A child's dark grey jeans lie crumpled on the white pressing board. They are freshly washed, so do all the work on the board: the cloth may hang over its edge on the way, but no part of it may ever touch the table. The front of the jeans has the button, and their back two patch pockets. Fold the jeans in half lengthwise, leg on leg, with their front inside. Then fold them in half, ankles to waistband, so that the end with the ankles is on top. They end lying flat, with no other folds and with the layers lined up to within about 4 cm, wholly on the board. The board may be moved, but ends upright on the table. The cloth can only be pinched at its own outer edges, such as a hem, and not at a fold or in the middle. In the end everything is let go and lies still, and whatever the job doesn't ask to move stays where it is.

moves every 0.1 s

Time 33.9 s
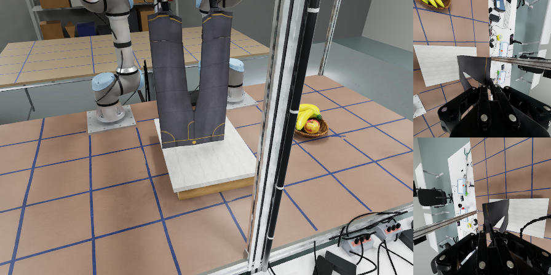C534 R467546499514586451476551583012 L506546510514586450523448417010

R524500508 L524500509
R521501507 L521500508502499501490
R520501509502500501490 L520501510
R519502511 L519501512503499501490
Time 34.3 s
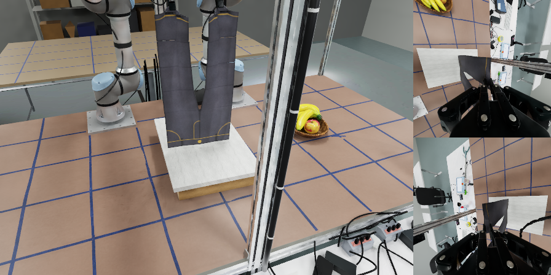C534 R473546501514587452476550583012 L511546512514587452524450417010

R515502510502500501490 L516501511
R510505511504500501490 L511504513504500501490
R505508513505500502490 L506507514505500502490
R501511515507501502490 L501510517506500502490
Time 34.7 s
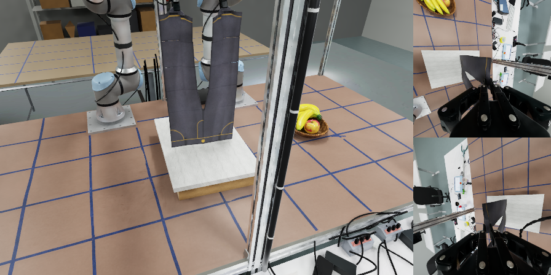C534 R475547503513588454475548584012 L514546514514588454524452416010

R499513517508501502490 L498512518507500503490
R497514518508501502490 L496514520508500503490
R496515519508500502490 L495514520508500503490
R495515520508500503490 L495515521509500503490
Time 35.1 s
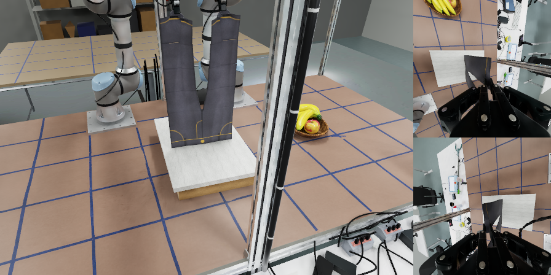C534 R475550507511591460475542587012 L513549518512591459525458413010

R496513517507500502490 L496512517507499502490
R495513518507500502490 L496512517507499502490
R495513518507500502490 L496512518507499502490
R495514519508500502490 L495513519508500502490
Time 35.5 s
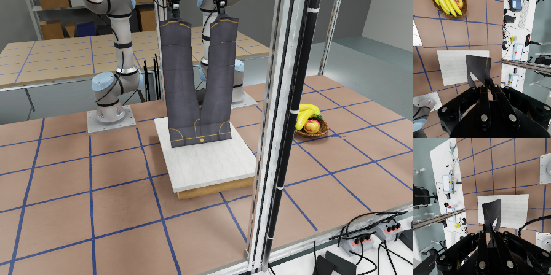C534 R474553511510594466474535590012 L512553523510593466526464410010

R494515519508500503490 L494514520508500503490
R494515520509500503490 L494515521509500503490
R495513517507500502490 L495512517507500502490
R495513517507500502490 L495512517507500502490
